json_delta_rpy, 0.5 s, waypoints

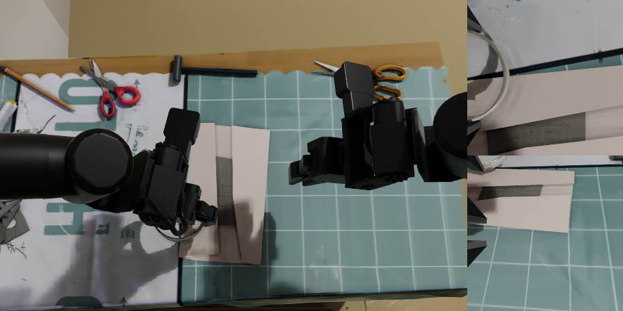R 347 -86 94, 1 43 -90, 0 -90 -43, 19. L 296 116 36, -4 0 -100, -19 -98 0, 88. Camera 160 9 872, 27 2 -96, -1 -100 -2

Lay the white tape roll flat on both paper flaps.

{"right": {"position": {"x": -0.1, "y": 0.0, "z": 0.0}, "rotation": {"roll": 0.0, "pitch": -0.1, "yaw": -0.1}, "grip": 0.19}, "left": {"position": {"x": 48.7, "y": -77.2, "z": 11.2}, "rotation": {"roll": -0.1, "pitch": -2.0, "yaw": 0.6}, "grip": 0.65}}
